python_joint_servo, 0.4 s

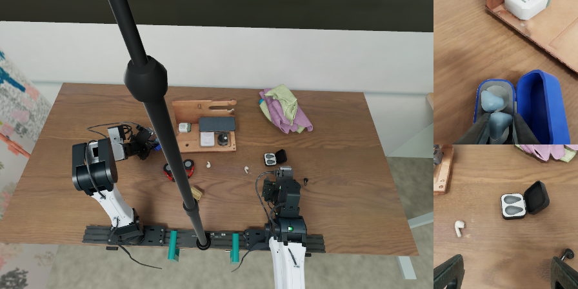R joints 0 9 18 -42 0 0, 194 -255 147, 83 -3 -56, -3 -100 2, 63. L joints 16 106 43 6 42 44, 386 249 43, 59 -52 -62, -66 -75 0, 16. Camera -152 -36 1001, 49 0 -87, 3 -100 1
right.servo_j([-0.004, 0.162, 0.306, -0.735, 0.004, -0.008])
right.gripper.move(0.063)
left.servo_j([0.272, 1.853, 0.758, 0.109, 0.727, 0.774])
left.gripper.move(0.016)

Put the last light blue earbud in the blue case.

left.servo_j([0.270, 1.853, 0.757, 0.125, 0.723, 0.773])
left.gripper.move(0.013)
